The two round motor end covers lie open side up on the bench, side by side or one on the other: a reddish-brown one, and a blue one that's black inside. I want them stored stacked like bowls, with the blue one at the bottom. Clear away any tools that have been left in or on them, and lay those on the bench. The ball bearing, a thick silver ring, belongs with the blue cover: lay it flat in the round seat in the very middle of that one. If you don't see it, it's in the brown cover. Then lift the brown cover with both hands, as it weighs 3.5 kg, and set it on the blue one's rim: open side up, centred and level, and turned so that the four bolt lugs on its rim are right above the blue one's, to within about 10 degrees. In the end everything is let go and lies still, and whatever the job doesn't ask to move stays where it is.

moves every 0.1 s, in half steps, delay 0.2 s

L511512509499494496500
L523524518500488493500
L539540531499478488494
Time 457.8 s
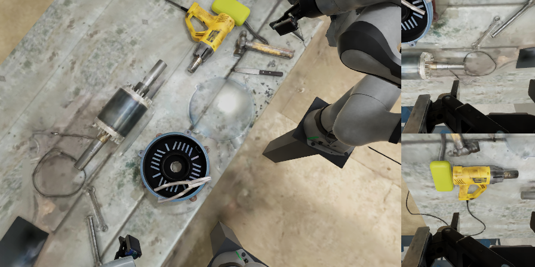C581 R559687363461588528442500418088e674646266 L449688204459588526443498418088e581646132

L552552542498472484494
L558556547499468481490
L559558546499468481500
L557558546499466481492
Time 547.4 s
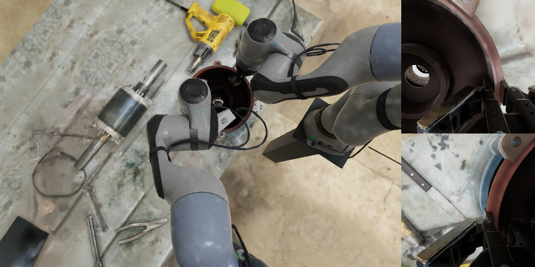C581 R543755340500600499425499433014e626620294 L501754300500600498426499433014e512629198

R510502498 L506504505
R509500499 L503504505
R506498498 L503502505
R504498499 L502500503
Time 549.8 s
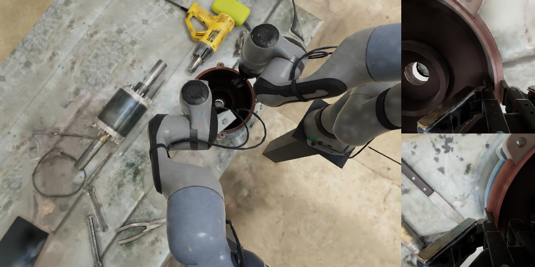C581 R545759339500600501426500432013e625620295 L502759301500600499425500433013e509631200

R500526493 L501524494
R500526493 L503524493
R500526493 L503524493
R500526493 L503524493
R500526493498502497518 L503524493502500499517
R500526493498502497518 L503524493502500499517
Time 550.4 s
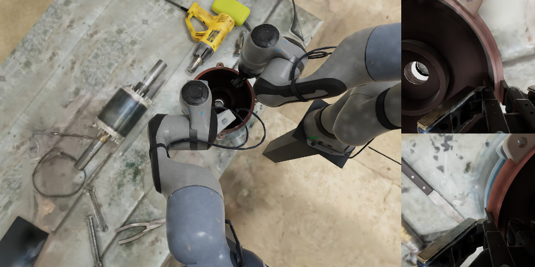C581 R545759340499600501426500432013e625620295 L502759301500600500425500433013e509631200

R501526492498502497534 L504524492500500500533
R509530489495502493526 L504524485499498498525
R522518482493500490515 L501508480496498498515
R527502479494500487508 L497488478495496496500
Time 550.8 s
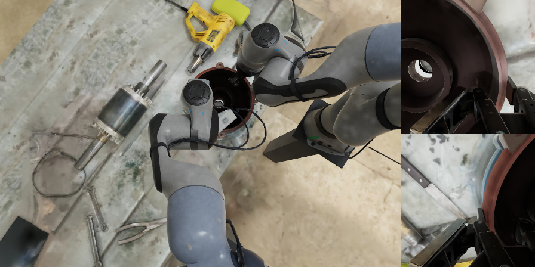C581 R542758341496600503426499433035e625620295 L502759303499600502425501434037e509631201

R529474479494500487500 L494460477495496496500
R533448477494500487500 L496434473495496496500
R537422476495500489500 L501414470494496495500
R540410477493500490500 L503402466493498493500
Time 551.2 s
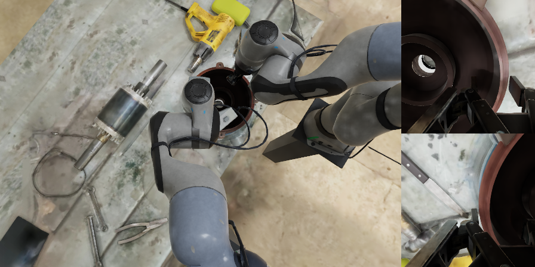C581 R540754342496600503426499433046e627620294 L502755304498600503425500434046e511630199

R542424476493500490500 L501418463493500493500
R540444474493500490500 L500438466493500493500
R538482471492498489500 L500474466493500490500
R535510470490498490500 L503502469492500489500
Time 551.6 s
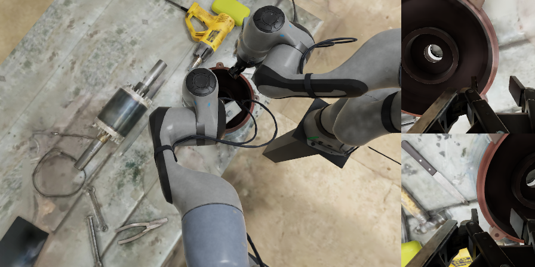C581 R540738342496600504425500434046e636622287 L502739304496600503426499433046e517626194

R532528473489498488500 L502520472492500486500
R532534473489498488500 L503528473492500486500
R532534473489498488500 L503528473492500486500
R532534473489498488500 L504528475492500486500
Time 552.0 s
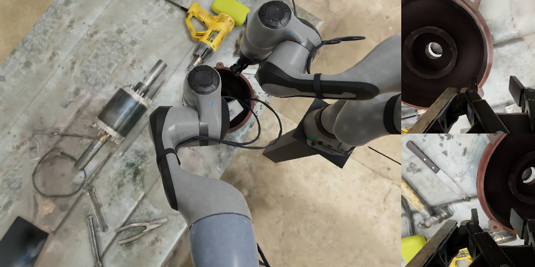C581 R541733342495600505425500434046e641623284 L502734304494600503426498433046e520625191

R532534473489498488500 L504526475492500486500
R532534473489498488500 L504526475494500487500
R526532477490498490500 L506526477494500487500
R516524484493498493500 L506526477494500487500
R506516491495498496500 L506526477494500487500
R501510494 L504526475494500487500
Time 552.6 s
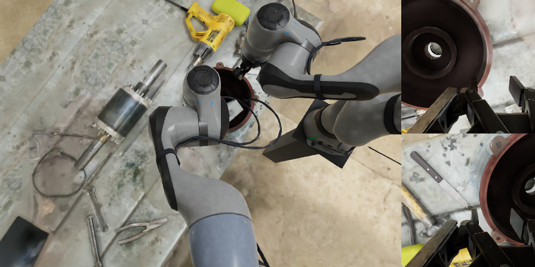C581 R544736340499600502425501434046e641623284 L502734303494600503426498433046e520625191

R499508496 L504526475494500487500
R499508496 L502526479495500489500
R499508496 L503524480495500489500
R498508497 L505522482495500489500
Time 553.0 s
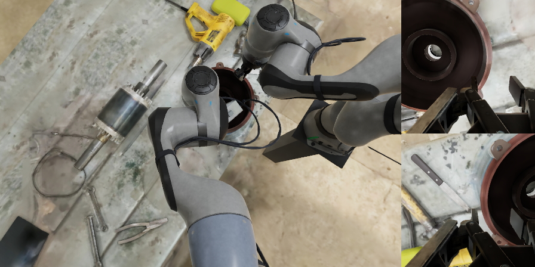C581 R545736339500600502425501434046e641623284 L502734303496600502426498433046e520625191

R498508497 L506522484496500491500
R498506497 L506522484496500491500
R496504498 L506522484496502491500
R496504498 L504522485496500491500
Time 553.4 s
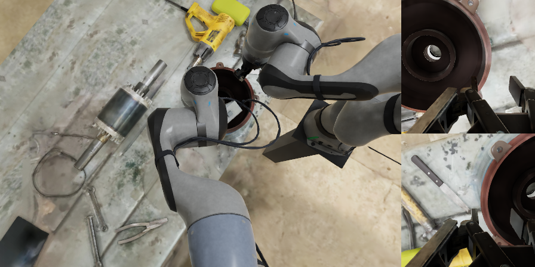C581 R545737339501600501425501433046e640623285 L501734302496600502426498433046e520625191

R496502498 L504522485496500491500
R496502498 L504522485496500491500
R496502498 L504522485496500491500
R496502498 L504522485496500491500
R496502498 L504522485496500491500
R496502498 L504522485496500491500
R496502498 L502520486497500492500
R494502499 L501516492498500494500
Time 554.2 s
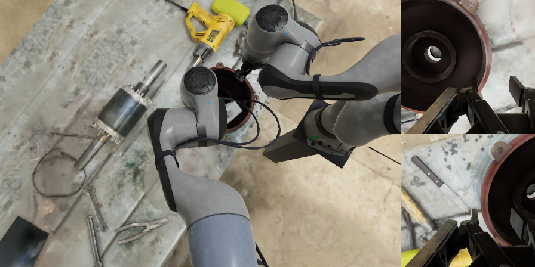C581 R545737339501600501426501433046e640623285 L502735302497600501426499433046e520625191

R494500499 L503510498
R494498499 L504506502
R494498499 L503504505
R493496500 L503504505
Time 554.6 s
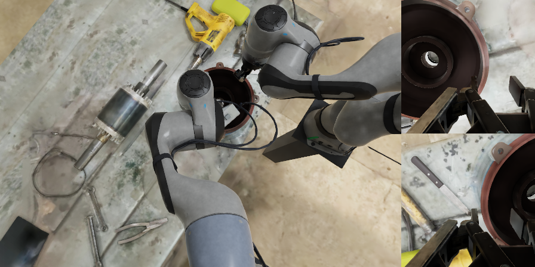C581 R546738339501600500426501433046e640622285 L502737300500600500426500433046e519625191

R493496500 L503504505
R493496500 L503504505
R493496500 L503504505
R493496500 L501504504
R496498501 L501502504
L501502504
L499500506
L499500506
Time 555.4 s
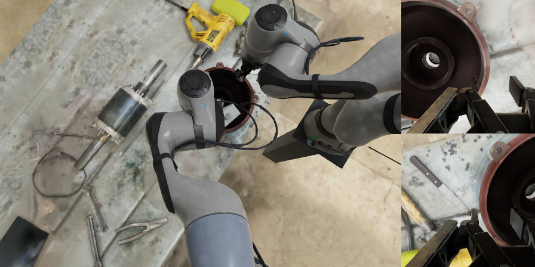C581 R545737339501600500426501433046e640622285 L502737300500600500426500433046e519625191

L499500506
L499500506
L499500506
L499500506
L499500506
L499498506
L500498503
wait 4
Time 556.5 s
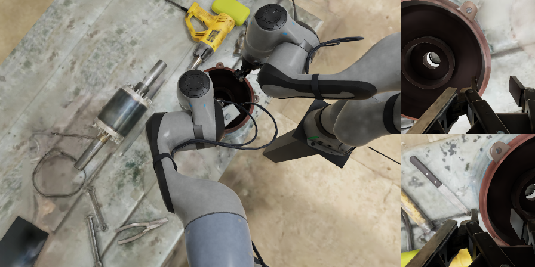C581 R545738339501600500426501433046e640622285 L502737300500600500426500433046e519625191

done
